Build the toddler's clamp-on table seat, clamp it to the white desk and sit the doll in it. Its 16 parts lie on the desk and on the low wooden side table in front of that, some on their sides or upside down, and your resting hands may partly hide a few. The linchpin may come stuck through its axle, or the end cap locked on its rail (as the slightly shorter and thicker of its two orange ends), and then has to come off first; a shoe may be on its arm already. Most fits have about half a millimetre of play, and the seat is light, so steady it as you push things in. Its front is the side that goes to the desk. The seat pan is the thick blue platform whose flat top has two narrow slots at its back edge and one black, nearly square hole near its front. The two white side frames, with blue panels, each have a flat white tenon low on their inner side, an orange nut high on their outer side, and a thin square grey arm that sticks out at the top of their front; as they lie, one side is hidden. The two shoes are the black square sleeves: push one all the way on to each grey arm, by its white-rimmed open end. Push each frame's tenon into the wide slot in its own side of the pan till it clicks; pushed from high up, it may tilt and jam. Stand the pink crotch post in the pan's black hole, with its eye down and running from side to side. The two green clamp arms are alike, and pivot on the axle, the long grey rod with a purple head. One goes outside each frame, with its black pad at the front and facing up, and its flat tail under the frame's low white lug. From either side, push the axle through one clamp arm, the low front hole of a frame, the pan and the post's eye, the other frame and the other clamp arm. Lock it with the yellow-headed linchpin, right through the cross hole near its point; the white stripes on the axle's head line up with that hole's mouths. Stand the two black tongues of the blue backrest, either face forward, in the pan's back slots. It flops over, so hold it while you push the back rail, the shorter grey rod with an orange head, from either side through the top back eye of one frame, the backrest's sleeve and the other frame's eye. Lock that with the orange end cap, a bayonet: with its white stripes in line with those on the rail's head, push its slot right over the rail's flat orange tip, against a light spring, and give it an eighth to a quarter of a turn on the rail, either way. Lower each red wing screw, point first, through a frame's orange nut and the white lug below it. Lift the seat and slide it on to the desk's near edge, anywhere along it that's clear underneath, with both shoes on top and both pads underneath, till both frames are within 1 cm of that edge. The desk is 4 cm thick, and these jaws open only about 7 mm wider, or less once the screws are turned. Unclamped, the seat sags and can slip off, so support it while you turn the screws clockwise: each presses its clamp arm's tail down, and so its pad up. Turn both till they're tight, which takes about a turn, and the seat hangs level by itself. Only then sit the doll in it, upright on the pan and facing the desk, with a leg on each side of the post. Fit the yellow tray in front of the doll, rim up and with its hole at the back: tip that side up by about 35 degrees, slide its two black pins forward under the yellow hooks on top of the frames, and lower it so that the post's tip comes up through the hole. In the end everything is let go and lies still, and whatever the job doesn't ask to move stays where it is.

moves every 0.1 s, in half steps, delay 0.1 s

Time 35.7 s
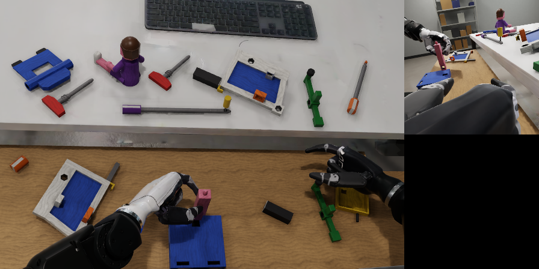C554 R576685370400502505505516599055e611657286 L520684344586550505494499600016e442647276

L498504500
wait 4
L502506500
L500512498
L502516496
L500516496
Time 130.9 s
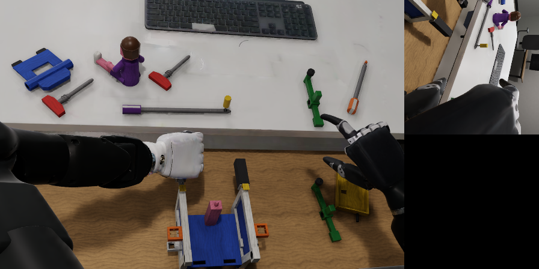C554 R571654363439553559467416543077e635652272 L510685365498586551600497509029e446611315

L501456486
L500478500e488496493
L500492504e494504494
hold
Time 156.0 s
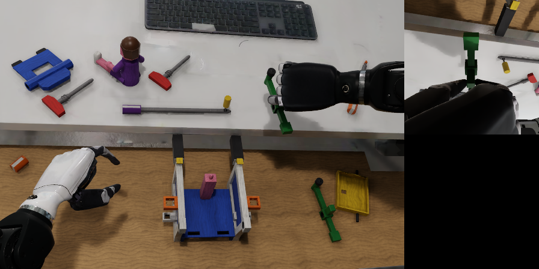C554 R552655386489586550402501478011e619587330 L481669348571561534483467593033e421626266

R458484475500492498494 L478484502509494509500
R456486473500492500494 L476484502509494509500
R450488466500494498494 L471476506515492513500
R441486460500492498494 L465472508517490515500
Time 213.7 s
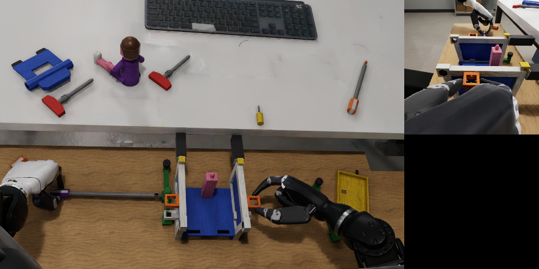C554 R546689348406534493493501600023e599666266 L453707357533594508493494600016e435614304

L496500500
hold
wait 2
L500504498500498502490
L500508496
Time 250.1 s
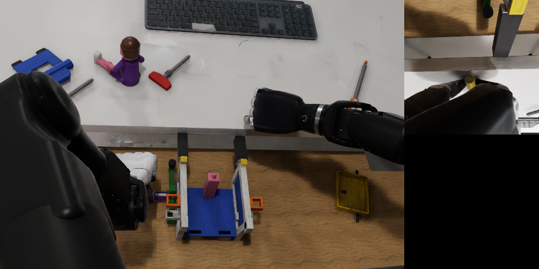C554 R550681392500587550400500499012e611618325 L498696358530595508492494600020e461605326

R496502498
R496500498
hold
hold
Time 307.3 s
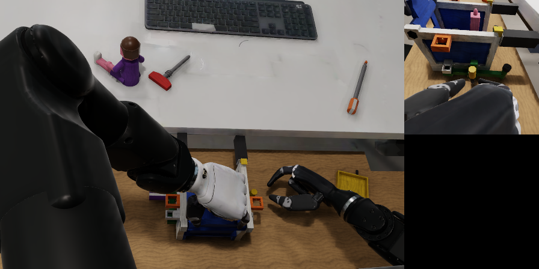C554 R557698359413550499496495600019e627649289 L527682334504600496600496501064e464592329

R524466526516486479519
R532454534518482473510
R533452539520482471500
R533454537520482471500
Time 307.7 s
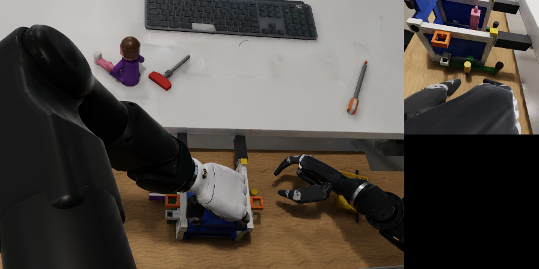C554 R562693363421561497486487598033e631644293 L527682334504600496600496501064e464592329

R534458535518484471500
R534460535518484471500
R532460534518482473500
R533462537518482473500
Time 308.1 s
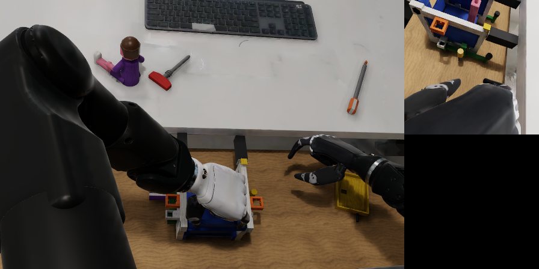C554 R568686369435576497472480594033e636636299 L527682334504600496600496501064e464592329

R533464537518482471500
R533466537518482471500
R531468536518482471500
R534470535518484471500
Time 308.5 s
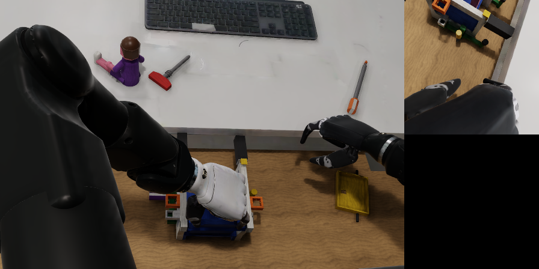C554 R574680375451587500456476586033e638627304 L527682334504600496600496501064e464592329

R534472535518484473500
R534474535518482473500
R536476535518484471500
R534478535518484471500e501476514
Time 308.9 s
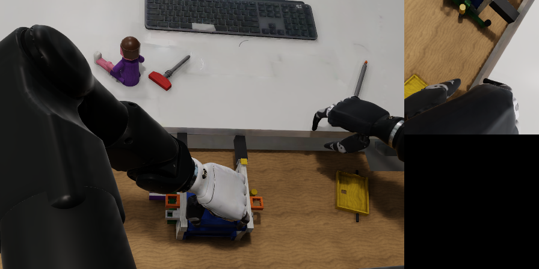C554 R580676381468594507441475577033e639621308 L527682334504600496600496501064e464592329

R532480534518484473500e499478514
R532482534516484475500
R534482535518484471500
R533482537518484473500
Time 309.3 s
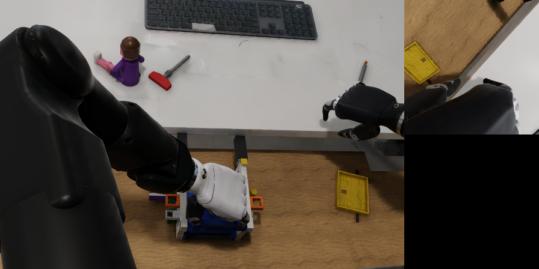C554 R587673387486598515428479567033e639616311 L527682334504600496600496501064e464592329

R530484534518484473500
R530486534518484473500
R526488534518482475500
R528492532516484475500
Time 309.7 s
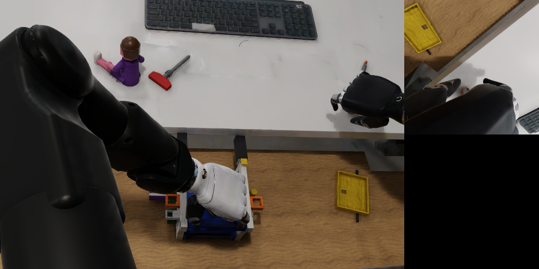C554 R593671393502596527418487555033e639612314 L527682334504600496600496501064e464592329

R522494526514488479500
R517496521511490483500
R505498512507494490500
R503498510504494494500
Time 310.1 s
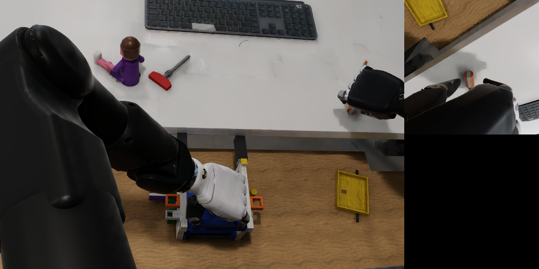C554 R598671398513593535413494548033e638610315 L527682334504600496600496501064e464592329

R505498510507492492500
R509498513507494490500
R507500513505494490500e491486511
R505498512507492490500e491484511
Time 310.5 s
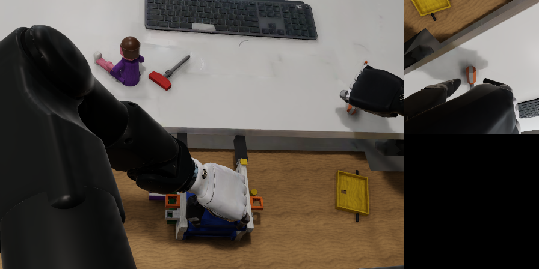C554 R600671399517591539410497544034e637609316 L527682334504600496600496501064e464592329

R505496512507494490500
R501494510504498496500
R498496504
R496496504
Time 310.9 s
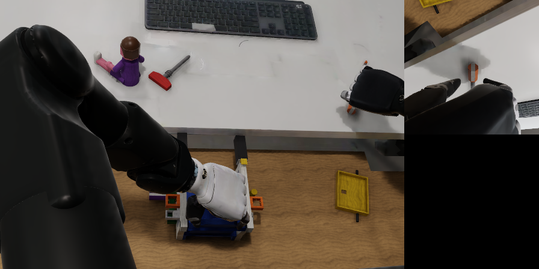C554 R601671400519589541409500542034e636607317 L527682334504600496600496501064e464592329

R496498504
R496498502
R496498502
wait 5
R504516506
R507528513
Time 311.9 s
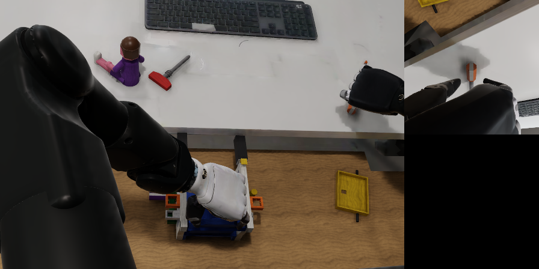C554 R601671401519589542409499541034e635608318 L527682334504600496600496501064e464592329

R507534511498500498500
R504530506
R502526504
R504524502
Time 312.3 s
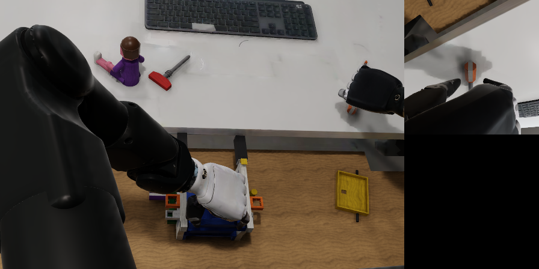C554 R602674405519588544409499542034e631610319 L527682334504600496600496501064e464592329

R504522502
R504522500
R502520500
R502518502498500500483
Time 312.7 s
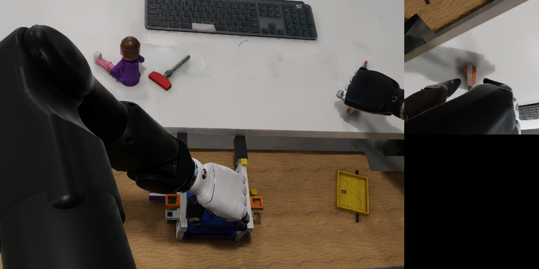C554 R603677406519588544409499542034e628612320 L527682334504600496600496501064e464592329

R502514502498500500483e483498509
R502510500498500500473e489496507
R502504500500498498480
R500496502500500500488
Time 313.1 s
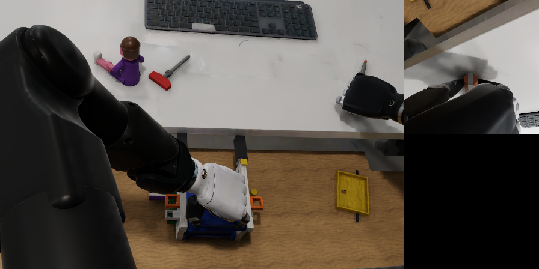C554 R603680406519589542409500541017e626613321 L527682334504600496600496501064e464592329

R500500500500500500488
R502500500500500500488
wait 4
R500482500
R502464500
R504452502
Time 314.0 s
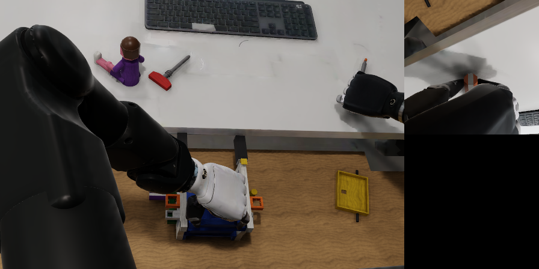C554 R603679406519589542408501540017e627612321 L527682334504600496600496501064e464592329

R506448502
R502464502
R502482504
R502496502
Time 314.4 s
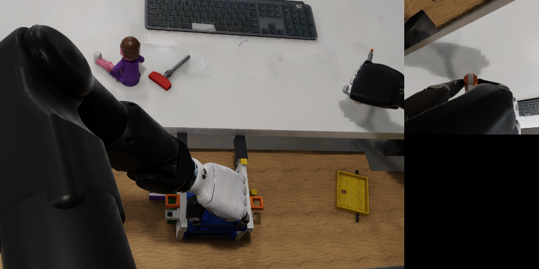C554 R603672406519588543408501540016e631607321 L527682334504600496600496501064e464592329

hold
hold
R475494486497500518490
R450490474494498532490
R442486468493496536490
